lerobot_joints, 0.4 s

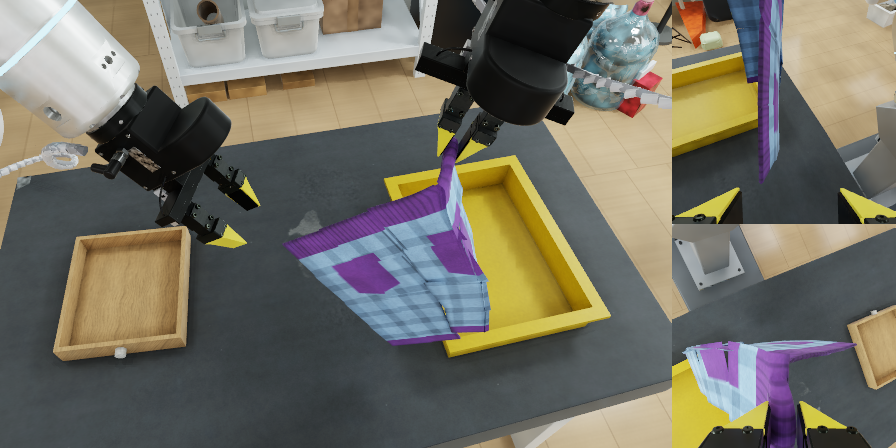R joints 62 -22 -16 91 -16 2 -105, 504 -103 491, 0 26 -97, 42 88 23, 11. L joints 1 -27 -22 86 17 3 83, 539 123 379, -24 -57 -79, -93 37 2, 47. Camera 166 82 862, 58 -11 -81, -19 -98 0
{"right_j1.pos": 62.5, "right_j2.pos": -22.0, "right_j3.pos": -15.7, "right_j4.pos": 90.8, "right_j5.pos": -15.8, "right_j6.pos": 1.9, "right_j7.pos": -105.0, "right_grip.pos": 13, "left_j1.pos": 0.8, "left_j2.pos": -26.6, "left_j3.pos": -21.6, "left_j4.pos": 85.9, "left_j5.pos": 16.6, "left_j6.pos": 2.6, "left_j7.pos": 83.0, "left_grip.pos": 56}

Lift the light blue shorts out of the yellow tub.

{"right_j1.pos": 62.5, "right_j2.pos": -22.0, "right_j3.pos": -15.7, "right_j4.pos": 90.8, "right_j5.pos": -15.8, "right_j6.pos": 1.9, "right_j7.pos": -105.0, "right_grip.pos": 0, "left_j1.pos": 0.4, "left_j2.pos": -33.2, "left_j3.pos": -21.8, "left_j4.pos": 83.8, "left_j5.pos": 18.7, "left_j6.pos": 3.1, "left_j7.pos": 85.7, "left_grip.pos": 45}
